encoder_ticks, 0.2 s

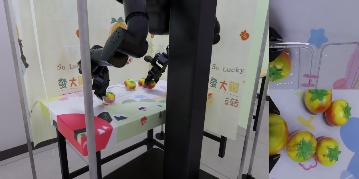R joints 23 -40 32 -118 -65 29 -53, 255 -195 43, 46 -4 -89, -7 -100 1, 74. L joints 36 22 9 -118 61 58 16, 245 227 47, 39 -32 -86, 14 -90 40, 12. Camera -656 837 404, 69 -67 -28, -69 -72 0
2310,1593,2411,702,1314,2380,1442,74,2459,2298,2147,707,2747,2708,2229,12

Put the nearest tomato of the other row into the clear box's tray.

2321,1579,2400,666,1297,2389,1419,68,2459,2298,2147,707,2747,2708,2229,5
